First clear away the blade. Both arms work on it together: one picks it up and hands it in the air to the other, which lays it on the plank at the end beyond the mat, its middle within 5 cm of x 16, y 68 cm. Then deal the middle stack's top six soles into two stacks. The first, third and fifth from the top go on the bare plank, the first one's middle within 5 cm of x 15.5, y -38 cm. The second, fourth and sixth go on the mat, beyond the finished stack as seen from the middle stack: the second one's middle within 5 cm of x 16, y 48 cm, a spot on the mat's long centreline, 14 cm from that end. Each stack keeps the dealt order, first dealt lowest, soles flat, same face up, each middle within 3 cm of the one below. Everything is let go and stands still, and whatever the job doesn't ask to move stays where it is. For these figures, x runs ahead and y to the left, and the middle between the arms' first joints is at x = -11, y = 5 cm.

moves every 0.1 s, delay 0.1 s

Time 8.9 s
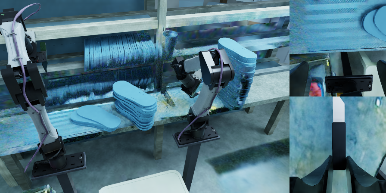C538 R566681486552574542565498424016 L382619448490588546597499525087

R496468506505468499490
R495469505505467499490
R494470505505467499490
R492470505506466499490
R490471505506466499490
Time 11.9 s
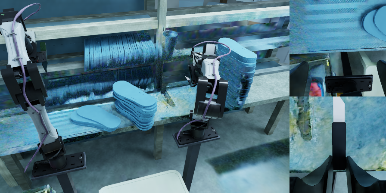C538 R562659482482571568597504522016 L382619448490588546597499525087

R500498502
R501498502
R501499502
R501499502
R501499502
R501499502
hold
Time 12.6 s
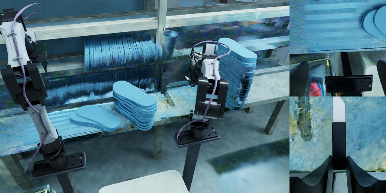C538 R561658482481570569597503523016 L382619448490588546597499525087

hold
R498496499500492500490 L508501500502504499500
R495492497501484501490 L517501501505508498500
R490489495501476502490 L531502501509515496500
R486493490499472503490 L541497502514520495500
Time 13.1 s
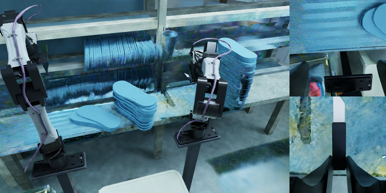C538 R562654484478566571595500530016 L384621448492589545598497522087

R480498485496469503490 L546494503517523495500
R478499483495468504490 L547493506519524494500
R476498481496467505490 L548495508518525494500
R475497480496468505490 L548496509518525494500
R472496478496468506490 L548496509518526493500
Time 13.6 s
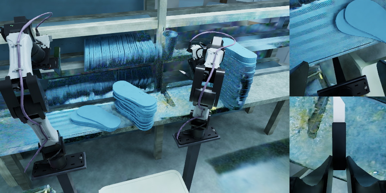C538 R559649485456566561580497560016 L401623446512581557599489496087

R470496476496468507490 L549495509519526493500
R467495475495469507490 L550494508520525493500
R465495473494469507490 L551494508520525493500
R460494471493469508490 L551494508520525493500
R459494470493470508490 L551493508520524493500
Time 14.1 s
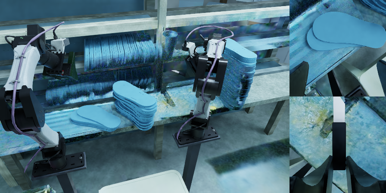C538 R551645483438565544553493585016 L419626447536569562592484464087

R468498471492479508490 L536491508516518494500
R464497470491480508490 L536490507516517494500
R459495469490479508490 L539491507517518493500
R463495472490482507490 L535493504514516494500
R463496472489485507490 L535492504514515493500
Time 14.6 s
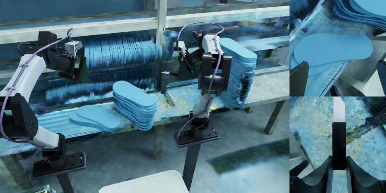C538 R539642479427564524524491597016 L434629448555558560580485442087

R461498470488486506490 L535490505515515493500
R457497469487485506490 L537493504514515493500
R456495472488487505490 L540492503514516492500
R457494475489488505490 L539491504514516492500
R457494478490488504490 L539491503514516492500
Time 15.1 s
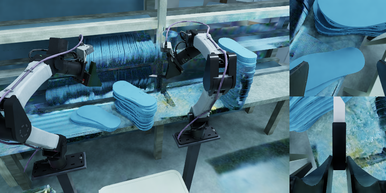C538 R523640471422563503500495600017 L447632448568549554567489427087

R459495480490489503490 L539491503514515492500
R459496482491489502490 L538492503514515492500
R459497482491489501490 L538493503513515492500
R471500487491492500490 L529492504510511493500
R472500489492493499490 L524492504509510493500
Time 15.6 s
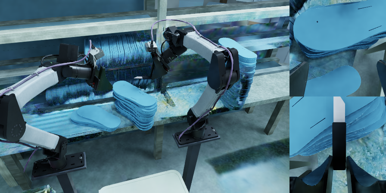C538 R503636464421560484477496597017 L461633448581538545551495414087

R472501488492492499490 L519492503508508494500
R471501486493491499490 L519494502506508495500
R475503488493492498490 L517495501505508495500
R482504491493495498490 L514495500505507496500
R486504492493496497490 L510495500504505496500
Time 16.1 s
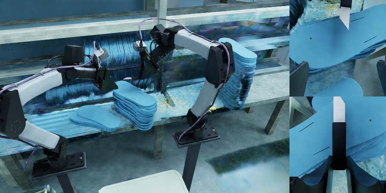C538 R493634461423559475466496594017 L466633449584533542545498411087

R489505492494496497490 L508494499503504497500
R491505493494497497490 L507495499503503497500
R493507493494497497490 L506496499502503498500
R494507494494498496490 L505496499502503498500
R493507494494497496490 L505496499501503498500
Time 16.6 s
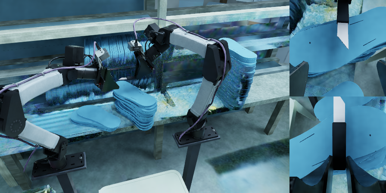C538 R487633459424558470461496592017 L467633449585532541544500410087

R493507494494497496490 L504497499501502498500
R496508494493498496490 L503498499
R499509495493499496490 L502498499
R502508495494500496490
R502508495494500496490
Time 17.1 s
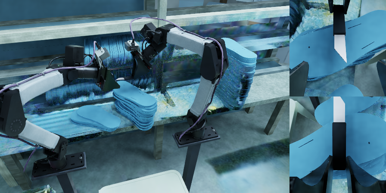C538 R485633459425558468458496591017 L468632449587530540542500409087

R502508495494500496490
R502508495494500496490
R502507495494500497490
R503506495495500497490
R504503495496500498490
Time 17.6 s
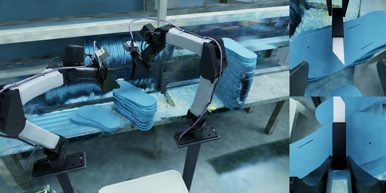C538 R484634459426559467458498591017 L468632449587529540542500409087

R504503494496500498490
R503502495497500499490
R502502496
R501501497
R501502498
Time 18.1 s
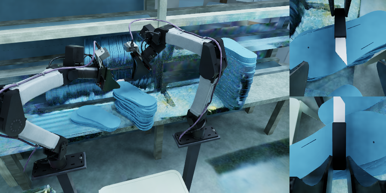C538 R485634458427559466459501591017 L468632449587529540542500409087

R501502498
R501502499
R501502499
R501502499
R501502500
hold
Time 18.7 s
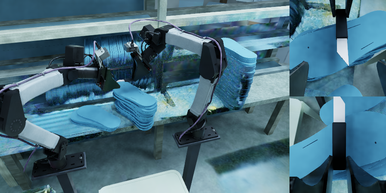C538 R485635458427559465458502591017 L468632449587529540542500409087

hold
hold
hold
L509502504500500501460
L517502508500501501460
L517502510500500501465
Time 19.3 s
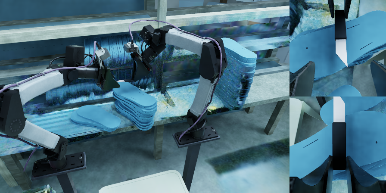C538 R485635458427559465458502591017 L470632448587530538540499408059

L515497515501498500488
L513489517504496499493
L514485517505497499500
L513483517506497498500
L509483516506497498500
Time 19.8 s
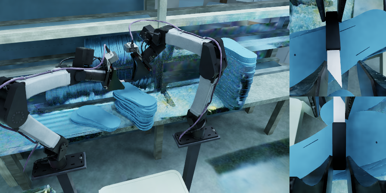C538 R485635458427559465458502591017 L476637450587535535538496408036

L508484515505497498500
L508484515505497498500
L510484515505497498500
L510485515505497498500
L509485515505497498500
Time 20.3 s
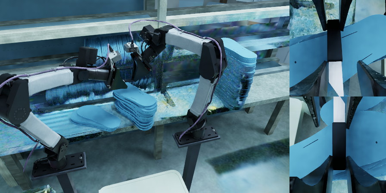C538 R485635458427559465458502591017 L478637451587535535539497408036

L507484514505497497500
L505483513505497497500
L503483512505497497500
L503484511505498498500
L503484511505498498500
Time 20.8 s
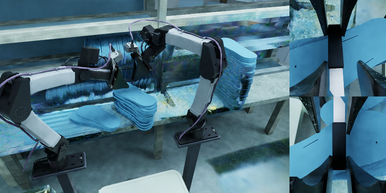C538 R485635458427559465458502591017 L480637452587534536539497408036

L503485511505498498463
L502487509504498498463
L502491505503499499483
L502492504503500499484
L502492504503500499484
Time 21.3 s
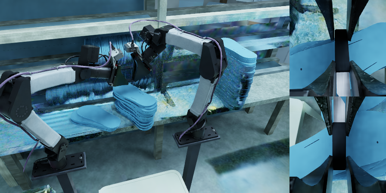C538 R486635458427558465459503591017 L480636454586533538541498409017

L501492503
L501493502
L501493502
L501493502
L501493502
L501493502
L501494502
L501494502
L501494502
L501494502
L501494502
L501494502
L501494502
L501495502
L501495502
L501495502
L501495501
R499501500500500499520 L501495501
R499501500500500499520 L501495501
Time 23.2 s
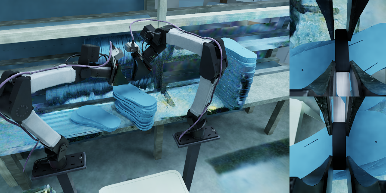C538 R486634458426558465459502591018 L480635454586533539541499409017

R499501500500500499517 L501496501
R502501502 L496521493493500504490
R503502502 L493537488487500507490
R503502502 L493538488486500507490
R502502502 L493536488487500507490
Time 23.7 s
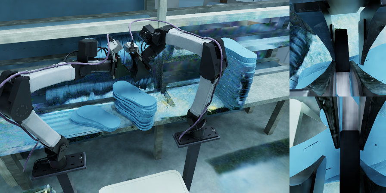C538 R485634457426558465457501590035 L482626457588522542541507409017

R514500506499501498540 L480528485489500506490
R525498510498502498540 L468520482491500505490
R529498505498506496534 L458513480492498505490
R525496495498509496512 L454508481494497504490
R521494487499510496507 L455512480494498505490
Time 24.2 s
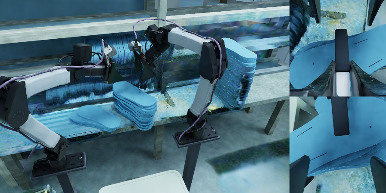C538 R491636462426560470464503593085 L471630454585527545547502412017

R519495486499509496500 L469517482493500505490
R516497487498511495500 L469523483491499506490
R514502488497513494500 L467525485490497507490
R514505488497516493500 L457526486490493507490
R510500492500513495500 L469521486491496506490
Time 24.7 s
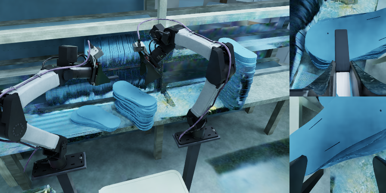C538 R497636457427565478478508597085 L456633453578533554556501417017

R508498494501513496500 L470521484491496506490
R507499495501515496500 L467523484490495506490
R509502493501517495500 L458524485490492506490
R507500495502514497500 L470521485491496504490
R507499497502514497500 L473522483491497504490
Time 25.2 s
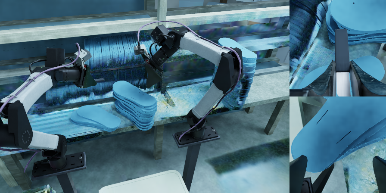C538 R500636453430570488493510599085 L442636453568539562567502426017

R507500497502516496500 L471523482490496503490
R509501495501517495500 L463524482490493503490
R507499497502514497500 L475520482491497502490
R508499499502516497500 L477521481492497501490
R508501497502517496500 L475522480492497501490
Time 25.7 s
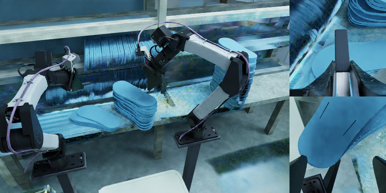C538 R503636450434575499510510599085 L427641451556545569577502436017

R509503495502518495500 L466523480492493501490
R507501498502515497500 L480518482493498500490
R508501499502517496500 L483519481494498498490
R508503497501518495500 L480520481494497498490
R509504494501519494500 L472523480494494497490
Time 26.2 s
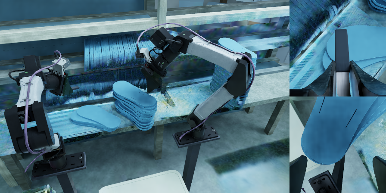C538 R504637446440580509526508596085 L411646449543549576586504449017

R510504494501521494500 L471522480495494497490
R510505495501522493500 L474523481496495496490
R510506495501522493500 L475525481496495495490
R507507496501522493500 L476525482498495494490
R503508497502521493500 L476525483498494493490
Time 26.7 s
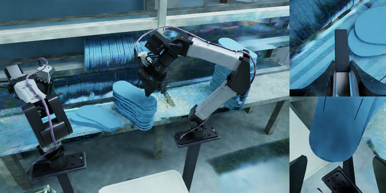C538 R505639442448583518542507590085 L395651445527550582593507465017

R500508497502521493500 L476524484499494493490
R501504501502517495500 L488516489501498493490
R502500503503515497500 L486514490502498494490
R502496503503514498500 L482513491504497495490
R500496501503512498500 L474517490504494495490
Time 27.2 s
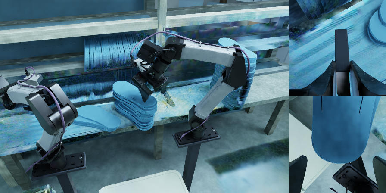C538 R503644438460588526558503581085 L380659440516551584598503480017

R500495502503510499500 L484514493504496495490
R502494504503507499500 L484512494505496496490
R504492505504505500500 L480512494506496496490
R504492505504503500500 L472516492506493495490
R504492505504502500500 L482514494505496495490
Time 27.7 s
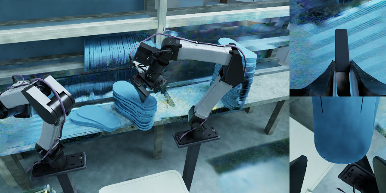C538 R503644437463589528564502577085 L367666436504550587600503494017

R504492505503502500500 L482512495507496496490
R503494504503502500500 L478511495508495497490
R502496502 L472516493508493496490
R502499501 L470517493509492495490
L469516494510492496490
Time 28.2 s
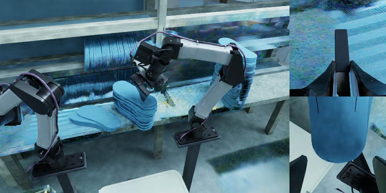C538 R503643439464588532565499576085 L354672432492546589600504507017

L478511497510494496490
L478511497510495496490
L475511497511495497490
L472514495512494496490
L472515495512494497490
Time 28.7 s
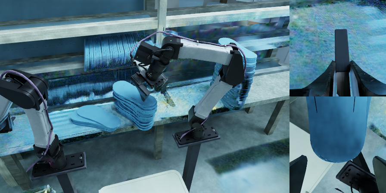C538 R504643439464588532565499576085 L341677430481539590598505519017

L474512496512494498490
L474511496512495498490
L475511496512495498490
L477512496511496498490
L484507498509498498490
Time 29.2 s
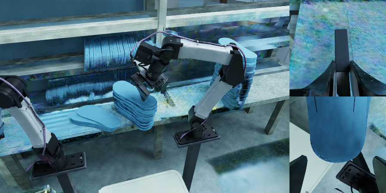C538 R504643439464588532565499576085 L328685427469529591595502532017

L487506498507499499490
L489506499506500499490
L490509498505501498490
L493508498504502497490
L494506499504502498490
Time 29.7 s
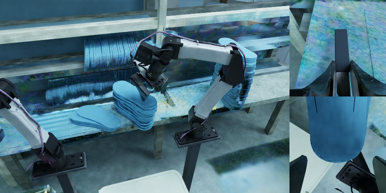C538 R504643439464588532565499576085 L323688426465525590593502536017

L496507499503503498490
L498511499503503496490
L498512499502503496490
L498512499502503496490
L499511499502503496490
